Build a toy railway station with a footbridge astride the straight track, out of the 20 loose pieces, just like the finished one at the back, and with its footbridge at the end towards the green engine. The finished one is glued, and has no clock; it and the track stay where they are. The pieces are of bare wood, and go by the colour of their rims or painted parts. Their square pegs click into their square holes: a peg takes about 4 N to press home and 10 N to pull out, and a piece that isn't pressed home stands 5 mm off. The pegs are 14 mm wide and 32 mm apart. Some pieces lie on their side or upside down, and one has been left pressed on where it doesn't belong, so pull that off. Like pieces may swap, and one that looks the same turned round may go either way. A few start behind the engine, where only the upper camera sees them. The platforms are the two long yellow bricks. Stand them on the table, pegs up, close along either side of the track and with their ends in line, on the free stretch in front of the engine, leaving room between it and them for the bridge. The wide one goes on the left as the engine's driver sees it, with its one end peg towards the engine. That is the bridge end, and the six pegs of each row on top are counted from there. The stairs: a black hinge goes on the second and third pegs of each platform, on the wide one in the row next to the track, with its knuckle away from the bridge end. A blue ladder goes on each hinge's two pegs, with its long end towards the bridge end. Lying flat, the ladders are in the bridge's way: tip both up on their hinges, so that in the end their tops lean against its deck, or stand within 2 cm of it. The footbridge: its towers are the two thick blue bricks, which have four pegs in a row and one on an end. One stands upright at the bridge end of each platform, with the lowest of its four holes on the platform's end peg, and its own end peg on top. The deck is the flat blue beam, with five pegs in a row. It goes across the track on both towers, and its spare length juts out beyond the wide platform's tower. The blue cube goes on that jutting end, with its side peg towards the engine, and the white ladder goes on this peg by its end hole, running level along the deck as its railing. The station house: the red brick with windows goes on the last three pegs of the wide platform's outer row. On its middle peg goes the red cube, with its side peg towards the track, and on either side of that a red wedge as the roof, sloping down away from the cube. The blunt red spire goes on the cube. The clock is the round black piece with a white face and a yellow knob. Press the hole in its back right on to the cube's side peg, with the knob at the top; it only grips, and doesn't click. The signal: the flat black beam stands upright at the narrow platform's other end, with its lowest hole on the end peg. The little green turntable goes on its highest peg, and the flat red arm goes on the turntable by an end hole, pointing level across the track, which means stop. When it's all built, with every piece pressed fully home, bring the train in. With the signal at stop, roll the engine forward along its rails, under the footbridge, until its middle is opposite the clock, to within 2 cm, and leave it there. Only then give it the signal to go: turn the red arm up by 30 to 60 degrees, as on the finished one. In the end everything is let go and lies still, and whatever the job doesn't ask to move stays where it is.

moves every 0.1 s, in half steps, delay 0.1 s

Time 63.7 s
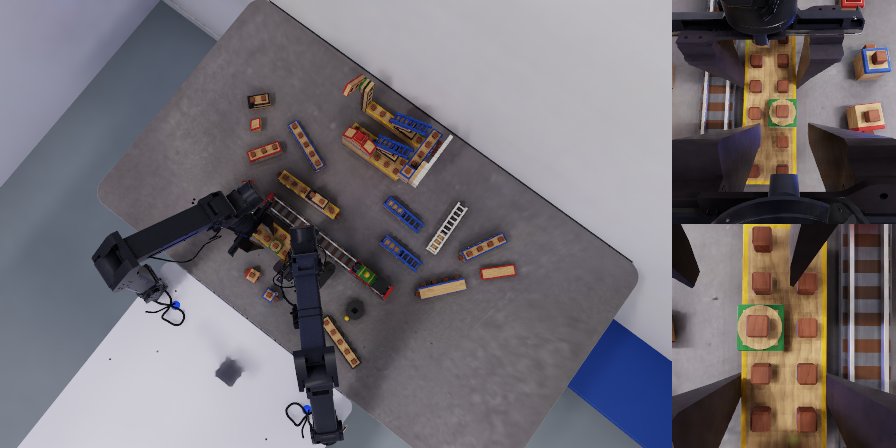C583 R466878278472594519562503578064 L449862281540586468441498420038

L511514495
L508516494
L507518493
L507518493
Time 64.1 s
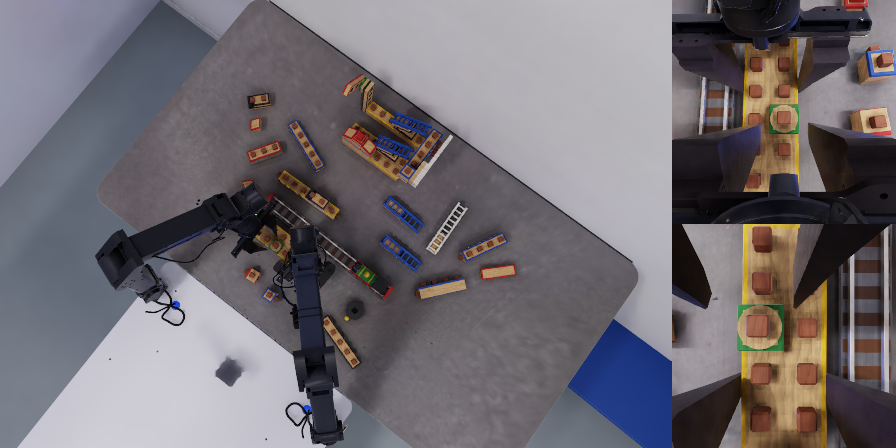C583 R466878278472594519562503578064 L451864280541585467440498420038

L505514494
L502510496
L500506497
L500504497
